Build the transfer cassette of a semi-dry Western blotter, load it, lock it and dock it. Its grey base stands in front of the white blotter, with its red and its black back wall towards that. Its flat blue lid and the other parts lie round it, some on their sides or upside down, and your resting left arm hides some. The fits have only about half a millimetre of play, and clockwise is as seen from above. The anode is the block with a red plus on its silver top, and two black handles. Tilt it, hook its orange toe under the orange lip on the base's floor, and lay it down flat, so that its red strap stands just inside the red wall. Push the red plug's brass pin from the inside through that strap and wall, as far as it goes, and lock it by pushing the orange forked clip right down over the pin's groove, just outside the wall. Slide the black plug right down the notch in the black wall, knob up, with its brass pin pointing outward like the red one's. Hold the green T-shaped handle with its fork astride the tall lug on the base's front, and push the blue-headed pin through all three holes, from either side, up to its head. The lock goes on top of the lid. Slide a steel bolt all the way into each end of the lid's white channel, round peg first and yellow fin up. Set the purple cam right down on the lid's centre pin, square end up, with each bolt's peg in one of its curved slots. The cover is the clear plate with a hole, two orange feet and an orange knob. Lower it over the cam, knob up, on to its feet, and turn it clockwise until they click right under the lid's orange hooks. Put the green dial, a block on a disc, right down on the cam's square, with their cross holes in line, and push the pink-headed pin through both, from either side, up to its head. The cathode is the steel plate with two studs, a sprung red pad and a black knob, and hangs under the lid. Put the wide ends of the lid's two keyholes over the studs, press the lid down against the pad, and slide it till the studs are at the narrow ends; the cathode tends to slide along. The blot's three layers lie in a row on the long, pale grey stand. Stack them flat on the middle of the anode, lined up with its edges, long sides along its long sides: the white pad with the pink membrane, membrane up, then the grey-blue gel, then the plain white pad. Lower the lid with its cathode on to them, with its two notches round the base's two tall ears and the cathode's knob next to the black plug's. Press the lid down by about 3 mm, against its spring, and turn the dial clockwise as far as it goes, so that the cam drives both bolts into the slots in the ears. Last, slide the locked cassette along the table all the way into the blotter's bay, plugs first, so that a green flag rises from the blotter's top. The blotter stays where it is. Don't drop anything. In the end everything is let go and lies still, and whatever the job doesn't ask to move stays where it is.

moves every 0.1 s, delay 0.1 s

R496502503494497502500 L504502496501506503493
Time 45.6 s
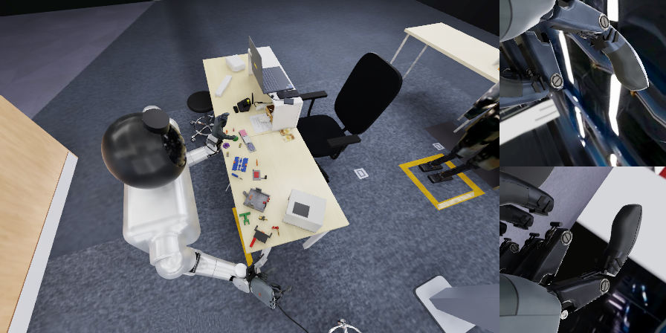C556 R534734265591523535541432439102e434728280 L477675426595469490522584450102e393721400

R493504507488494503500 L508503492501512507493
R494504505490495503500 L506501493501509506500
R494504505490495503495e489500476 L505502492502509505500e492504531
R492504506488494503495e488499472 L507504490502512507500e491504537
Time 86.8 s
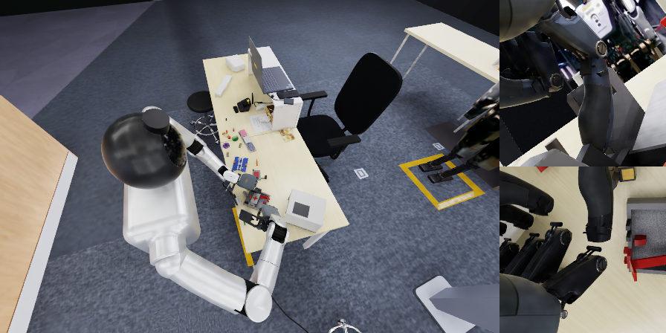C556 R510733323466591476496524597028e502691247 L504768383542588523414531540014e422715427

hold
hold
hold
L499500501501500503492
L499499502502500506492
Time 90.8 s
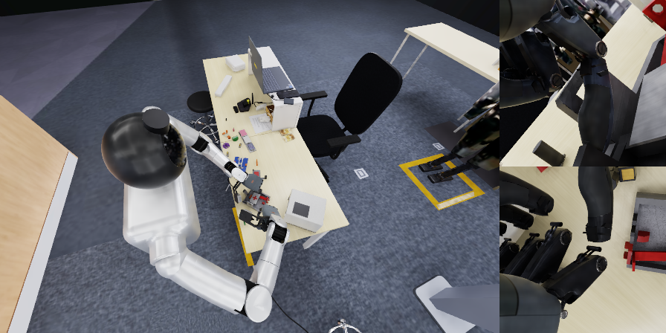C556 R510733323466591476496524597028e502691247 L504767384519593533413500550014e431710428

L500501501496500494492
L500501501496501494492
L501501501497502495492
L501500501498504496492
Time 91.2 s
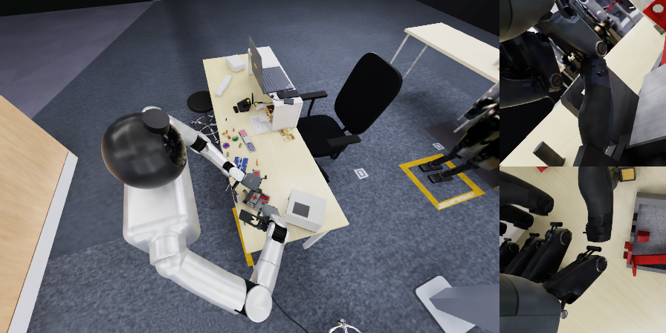C556 R510733323466591476496524597028e502691247 L504767384526592528414509550014e428711430

L502500501498504496492
L503501502499504496492
L502501502500502498492
L501500502
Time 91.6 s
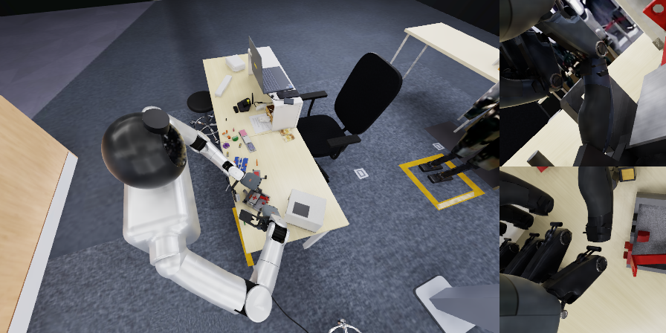C556 R510733323466591476496524597028e502691247 L505767384533592523418515555014e427711431

hold
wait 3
L500500501501501501492
L500500501502501503492
L500499501502500504492
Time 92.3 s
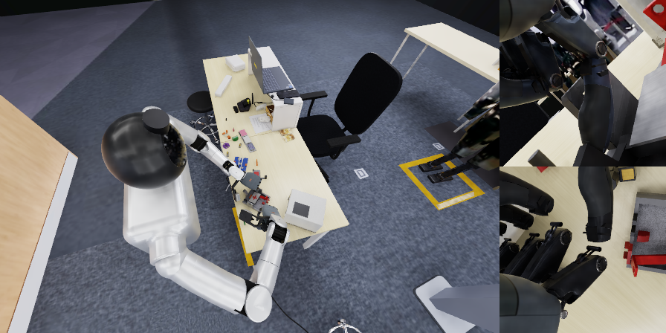C556 R510733323466591476496524597027e502691247 L505767385532592524418514556014e428711431

L499499500502500505492
L500499499501501503492
L501499498
L500499498
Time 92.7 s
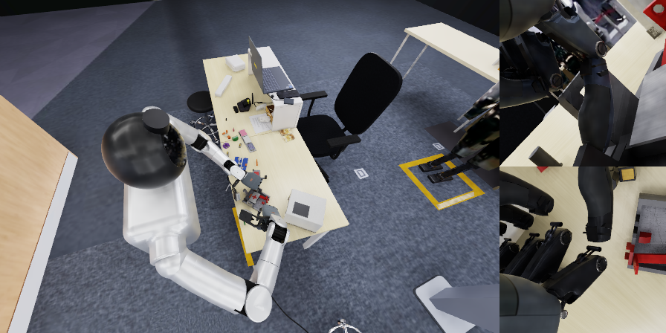C556 R510733323466591476496524597027e502691247 L505767386527592527418508556014e429710432

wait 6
L500500500499500498492
L501501500498501496492
L500502501498501496492
L500502503
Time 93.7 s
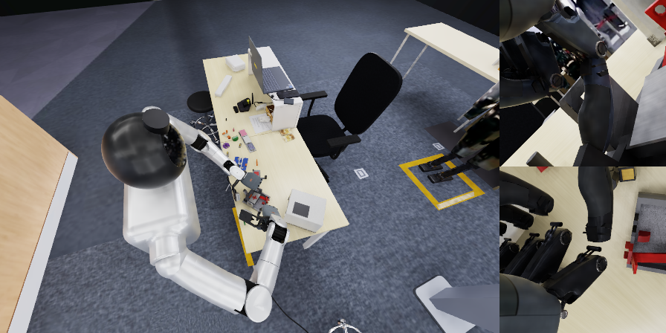C556 R510733323466591476496524597027e502691247 L505767385531592524419512557014e429710432

L500502503
L500502502
L500501502
hold
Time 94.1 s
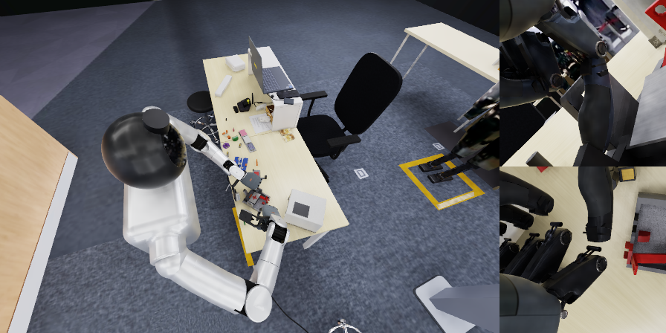C556 R510733323466591476496524597027e502691247 L505767385532592524419513557014e428710432

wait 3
L499501501500500501492
L499502501500500503492
L499501501501500504492
L499500501502500504492
L499500500502499503492
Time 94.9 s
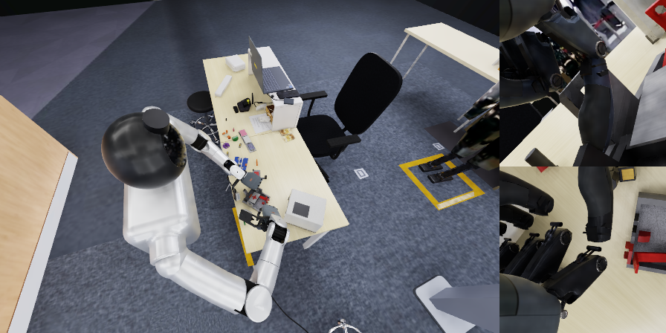C556 R510733323466591476496524597027e502691247 L505767385529593524419511557014e429710432

hold
hold
hold
hold
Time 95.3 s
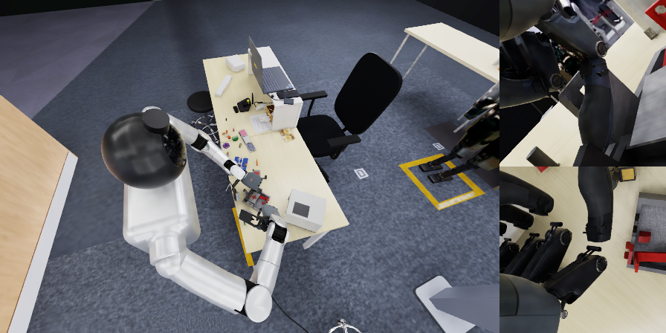C556 R510733323466591476496524597027e502691247 L505767385527593526418508557014e429710432

L500500500501500503492
L500499500503500505492
L501499499504501505492
L501499499504501505492
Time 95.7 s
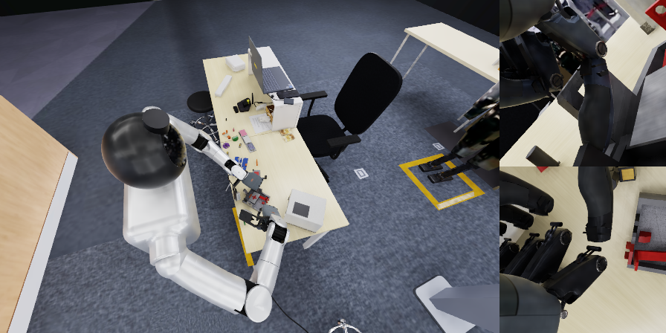C556 R510733323466591476496524597027e502691247 L505767385523593528418503557014e431709431

L501499499504500506492
L501499499504500506492
L501500499504501506492
L501500499504501506492
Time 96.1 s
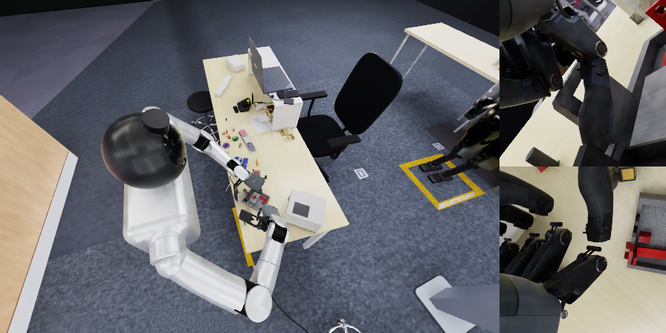C556 R510733323466591476496524597027e502691247 L505767385516593533418494557014e434708429

L500500499502500504492
hold
L498501499
L498501499
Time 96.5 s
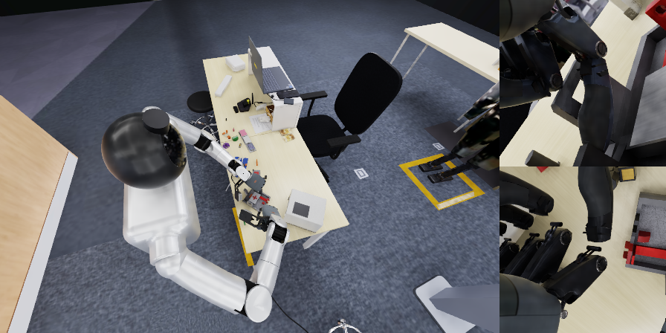C556 R510733323466591476496524597027e502691247 L506766385513593535418489557014e436706428

L498501499
L498501499
L498501499
L498501499
L499500499
L499499499500502501492
L499499499500503501492
L500499499500503500492
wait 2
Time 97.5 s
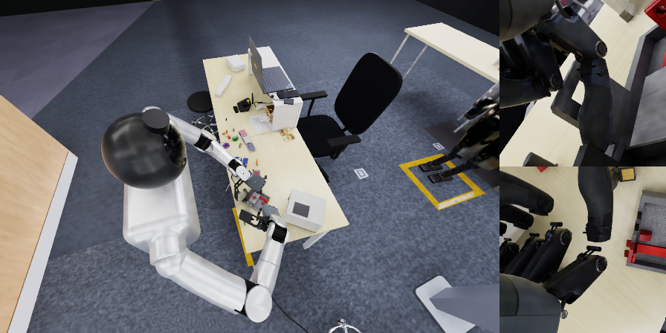C556 R510733323466591476496524597027e502691247 L506766385513593535420489559014e436706428

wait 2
L501499500500501500526
L501499500500501500526
L501500500500500500514
L501500501500500500506
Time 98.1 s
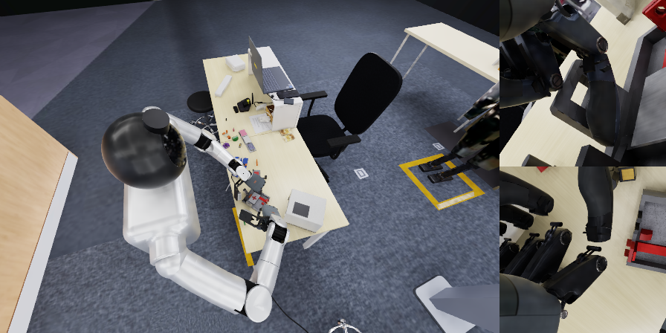C556 R510733323466591476496524597027e502691247 L505766385513593535421488560026e436706428

L501499500500500500505
L501499500
hold
L499500500
L499500501
L498500501
L498500501
L497491500
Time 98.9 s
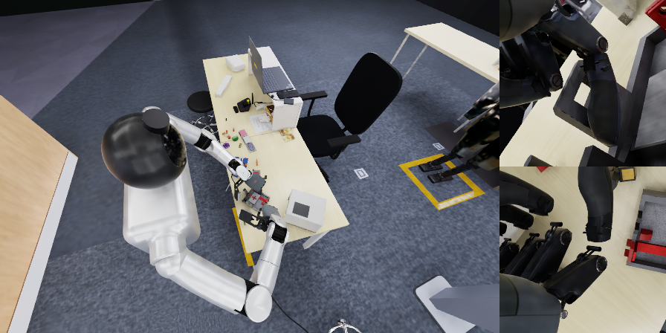C556 R510733323466591476496524597027e502691247 L506766385513593535421489560027e436706429

L497483500
L499479500e496502505
L500478500e497502504
L498488499
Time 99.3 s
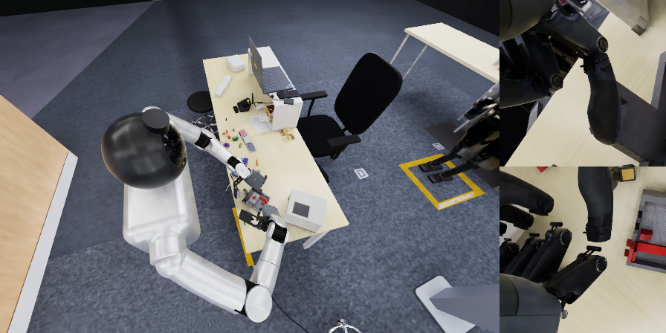C556 R510733323466591476496524597027e502691247 L505759385513593535421488560027e436706431

L499497500
hold
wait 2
R503503498498503499500 L496495500499500499500
R506506495496505498500 L492491499498500498500
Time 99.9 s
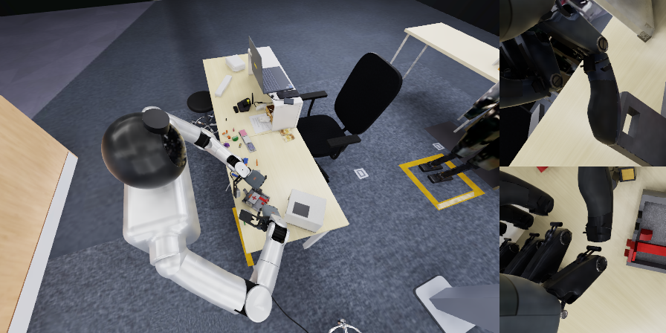C556 R510733323466591476497525597027e502691247 L504756384513593535421489560027e435706432

R507508494496506498500 L491490499498500498500
R508508494496506498500 L490490500498500498500
R506507494496505498500 L492491500
R505506495496505498500 L490495499498500498500
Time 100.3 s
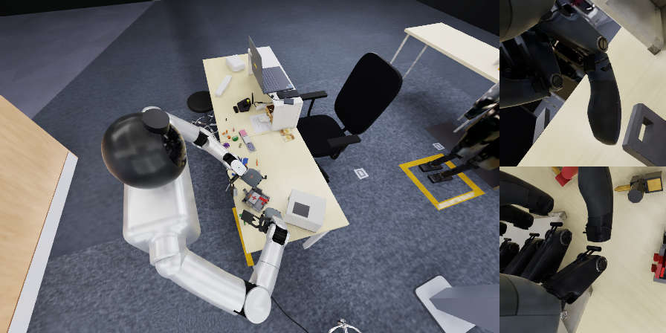C556 R513736321467590473506530595027e501692246 L501752384516593532421493561027e432707435

R505505496497505498500 L487496498497500496500
R505505496497504498500 L485497498497500496500
R505506496497504498500 L486497498497500497500
R506506496497505498500 L486497498497500497500
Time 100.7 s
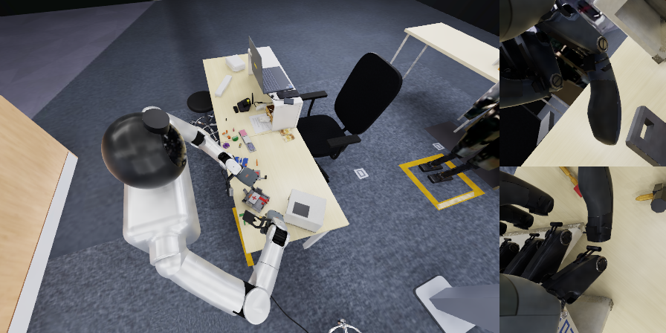C556 R515738319468590471513535593027e501693246 L496750383521594529421499561027e427710437

R506506495497505499500 L486497499497500496500
R503504497498503499500 L491498499
R503504497498503499500 L491499499499501498500
R504505496497504499500 L488498498498501497500
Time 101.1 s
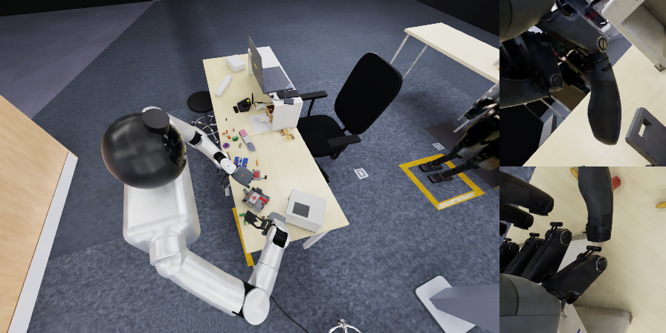C556 R517740317469590469520538590027e500694245 L491749382525594525421504561027e422711439

R505506495497505498500 L485500498497501497500
R505506496497504498500 L484500498497500496500
R505506496497504498500 L484499498497500496500
R506505496497505498500 L484500497497501497500
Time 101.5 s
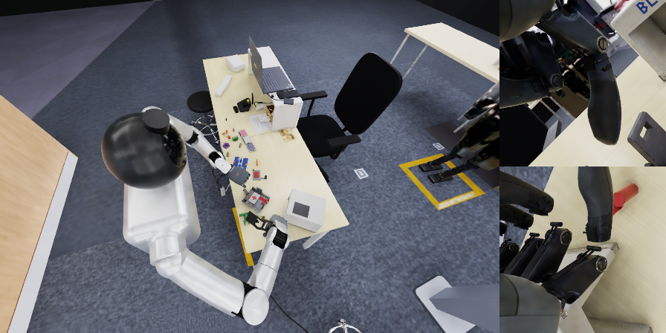C556 R520743315469589467527541587027e500694245 L486748381530593521421511561027e416713442

R503503498498503499500 L490500498
R503504499498503499500 L489503498498501498500
R504505498497504499500 L488503498498500497500
R504505498497504499500 L486505498498500498500e491500507
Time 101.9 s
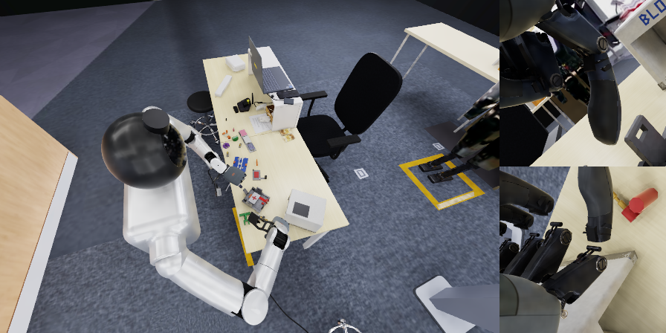C556 R522744314470589466532543584027e499695245 L482747380534592518422516561027e412714443

R503505498498503499500e502498500 L487504497498501497500e493499507
R503504498498503499500e502497500 L489504498498501497500
R506503497498503498500 L490504498
R505502498499503498500 L490503499499500499500
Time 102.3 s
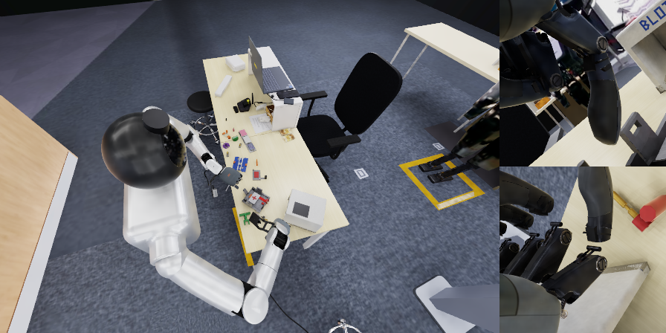C556 R523747313469588464537546580027e499695246 L477749380537591515423521561027e408714445

R503503498498502499500 L491502498498501498500
R502503498499502499500 L493503498
R503503499499502499500 L495502499
R503503499498502499500 L498501500
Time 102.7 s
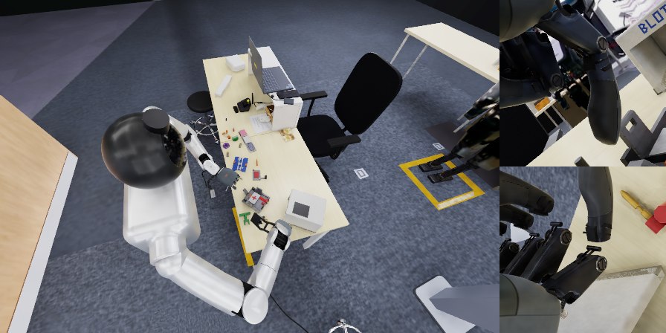C556 R525748311470588463541547578027e499695246 L474750379539591513424524561027e406714446

R503503498498503499500
R502502499
R501503499499502500500
R502502500499502499500
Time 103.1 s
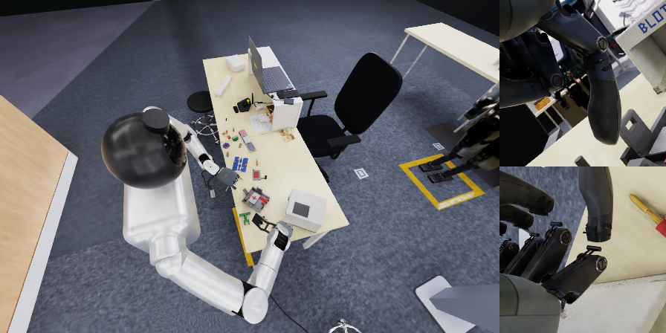C556 R526749310470587462544549575027e499696246 L474750379539591513424524561027e406714446

R501502501499501499500
R502502500499501499500
R502502500499502499500
R502502500
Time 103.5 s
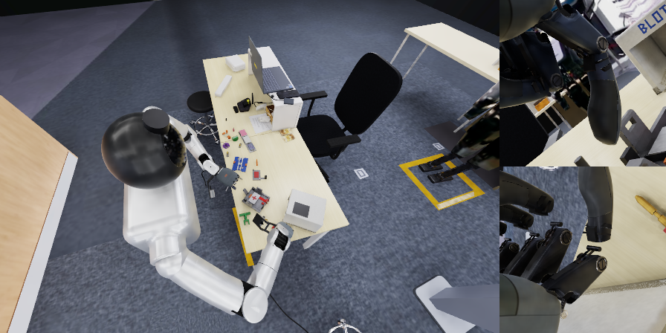C556 R527750310470587460547549573027e499696246 L474750379539591513424524561028e406714446

R501502500500501500500
R501502500499502500500
R502502500
R501502500499501499500
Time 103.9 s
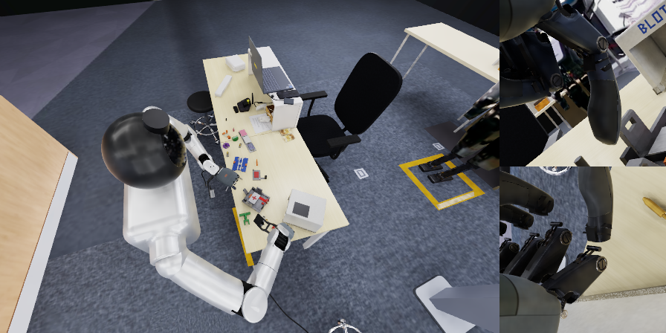C556 R528751309470587460549550571027e499696246 L474750379539591513424524561028e405714446

R502502500
R501502501499501499500
hold
hold
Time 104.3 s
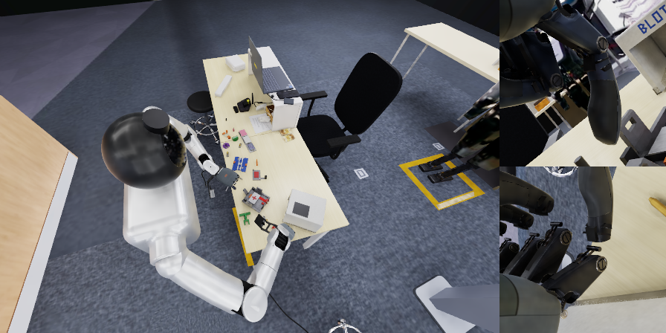C556 R529751309470586459551551570027e499697247 L474750379539591513424524561028e405714446

hold
hold
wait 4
R485490502505500494500
R469480505509499487500
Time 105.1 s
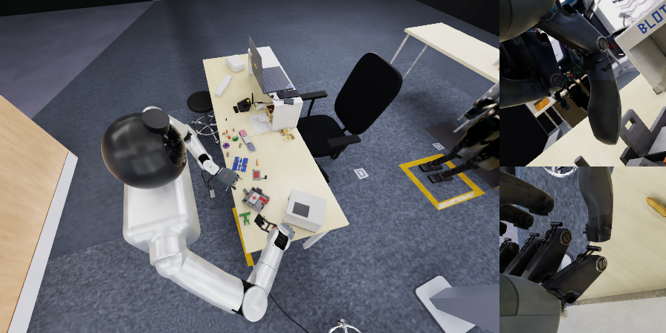C556 R528750310472588461552548571027e498697246 L474750379539591513424524561028e405714446

R476492504508498488500
R492504507507499490500
R499506509506499491500
R498507510506498491500
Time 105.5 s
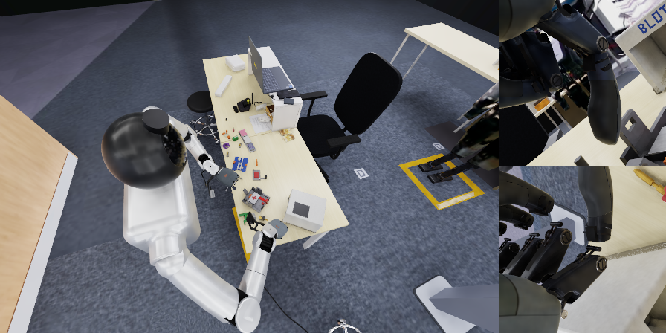C556 R522747314489595472558529576027e492700240 L474750379539591513424524561028e405714446

R500507510506499491500e488513500
R500508511506499492500e487515502
R497507509505499496500
R500507506503499497500
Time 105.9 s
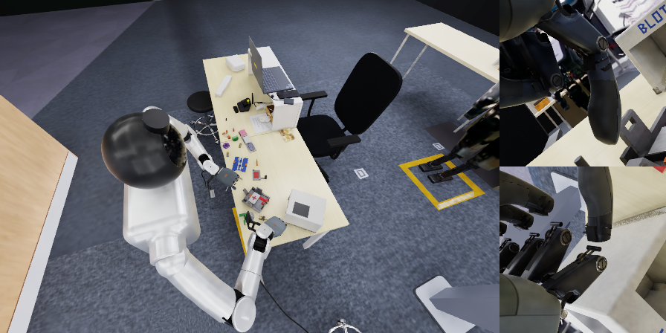C556 R522749318502598481560514579027e489704240 L474750379539591513424524561028e405714446

R506508507502499496500
R506510508502499496500
R507509509503499496500
R507509509503499496500
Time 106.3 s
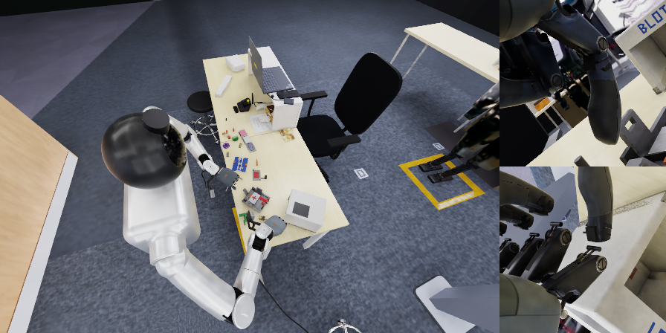C556 R525752321508599485560507580027e488706242 L474750379539591513424524561028e405714446

R507509509503499496500e494510508
R506510507502499497500e494510508
R504511506502500498500
R505509506502500498500
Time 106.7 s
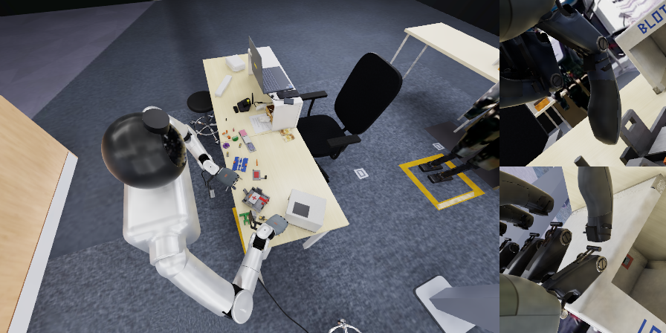C556 R528756324514598489560501580027e487708245 L474750379539591513424524561028e405714446

R504508505
R504507505501499498500
R505506505
R504506504
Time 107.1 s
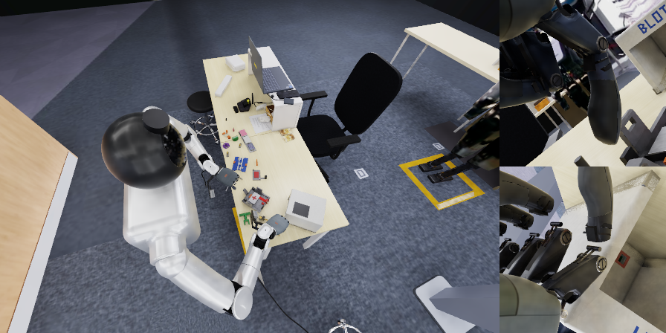C556 R531759325516598491560498580027e486710247 L474750379539591513424524561028e405714446

R504504504501499498500
R504503503
R503504502
R502504502
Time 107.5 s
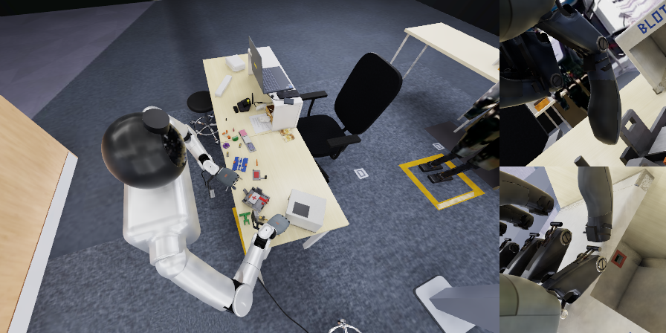C556 R532761327517598492559496580027e487710249 L474750379539591513424524561028e405714446

R500504502
R500504501
R500504501
R499505501
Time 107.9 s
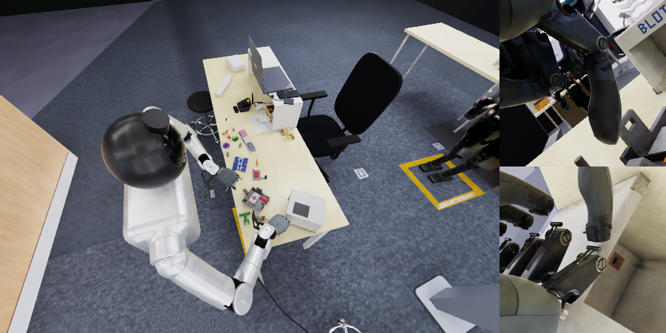C556 R533763327518598492559496580027e487711250 L474750379539591513424524561028e405714446

R499505501
R499505500
R499505500
R499505501
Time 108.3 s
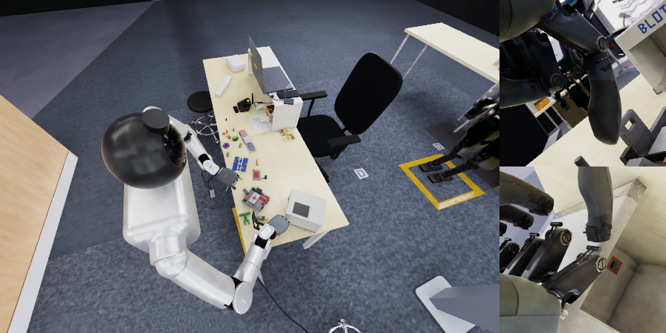C556 R533765327518598492559496580027e486711250 L474750379539591513424524561028e405714446

R499505501
R499504501
R499503500
hold
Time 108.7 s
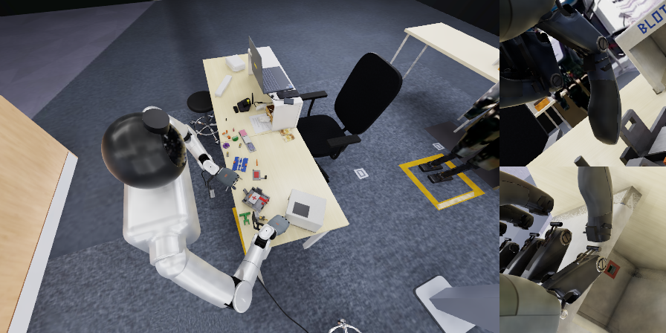C556 R533766327518598492559496580027e486712251 L474750379539591513424524561028e405714446

hold
hold
R499501500500499499475
R499500500500500499475
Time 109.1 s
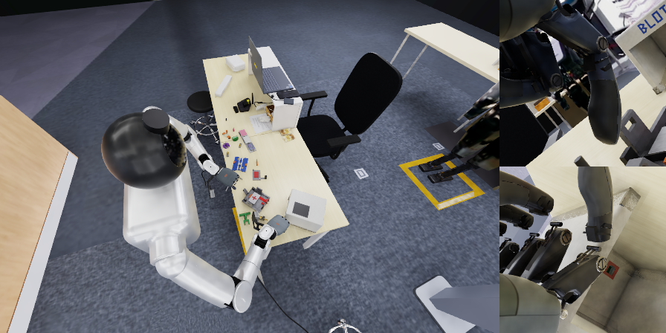C556 R533766327518598492559496581019e486712251 L474750379539591513424524561028e405714446

R499500500500500500494
R500500500500500500494
R500500500500500500494
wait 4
R498487500
R496474500
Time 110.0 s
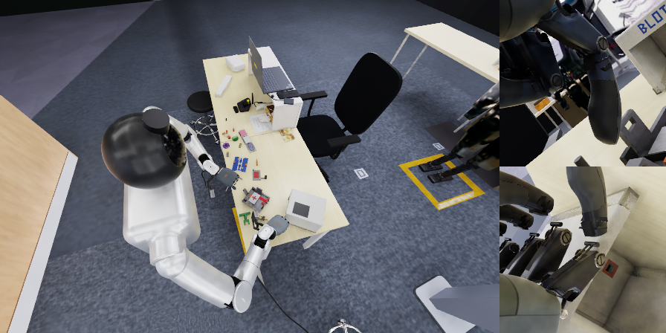C556 R533766327518598492559495581011e486712251 L474750379539591513424524561028e405714446

R484467503501495499494
R470467505500492499494
R463469506499491499494
R461470508499490499494
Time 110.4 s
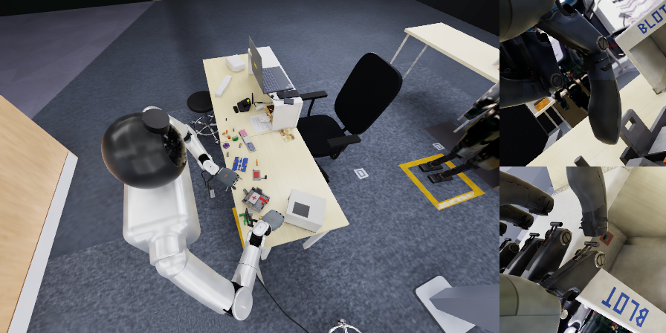C556 R523753329519598493552496585011e486709246 L474750379539591513424524561028e405714446

R473480508500491499494
R486490508500494499494e497503502
R491493507500495499494e497504504
R488493510501495500494
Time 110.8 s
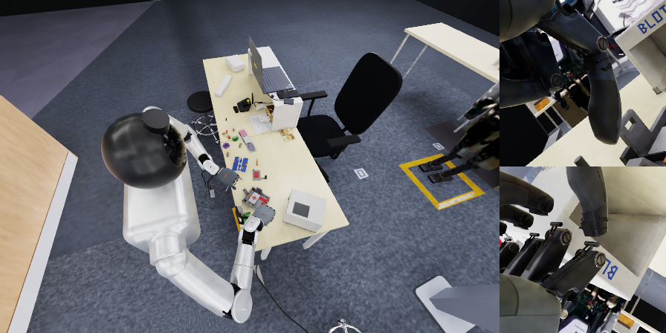C556 R513746332521598494542496591011e486709245 L474750379539591513424524561028e405714446

R489493509500495500494
R490493509500494500494
R494494507500496499494
R495495509500496499494
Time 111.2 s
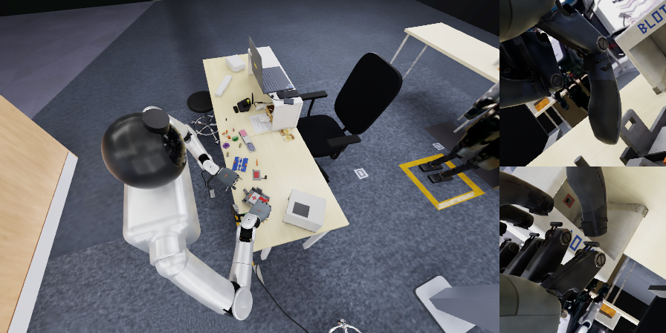C556 R509744335521598495536497593011e487709246 L474750379539591513424524561028e405714446

R494496512500494499494
R494496514500493499494
R495496514500493499494
R495496515501493499494
